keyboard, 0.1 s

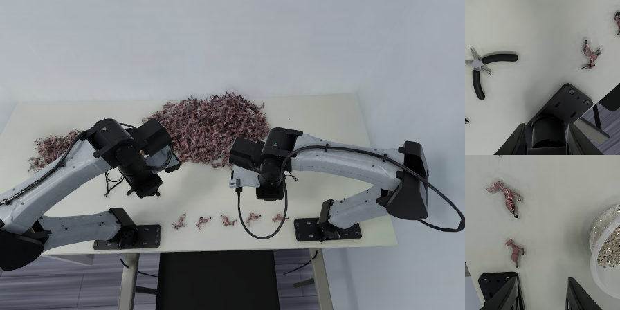R 88 702 266, 1 100 1, 2 -1 100, 35. L -233 667 264, 0 100 -1, 65 0 -76, 30. Camera 837, -1 88 48, 100 1 0

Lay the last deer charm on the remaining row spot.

R> f1 x1
